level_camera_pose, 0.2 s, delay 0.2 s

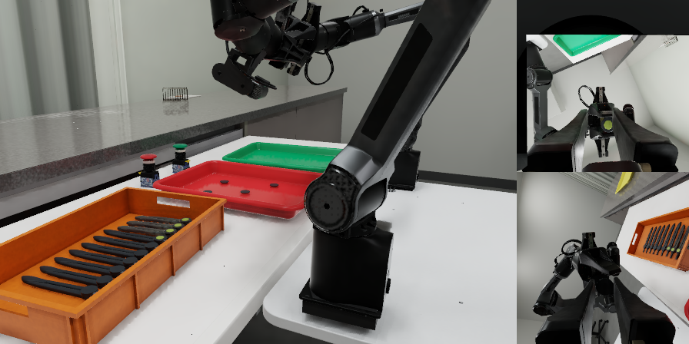R 50 -27 815, -56 13 -82, -26 91 32, 20. L 33 -4 767, 30 30 91, -82 -41 40, 31. Camera 293, 0 27 96, 100 0 0
R513493454444513418474591532020 L508499442530530591418459540031

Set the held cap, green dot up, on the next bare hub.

R513492453445511417473591530015 L509492445531516594414464535032
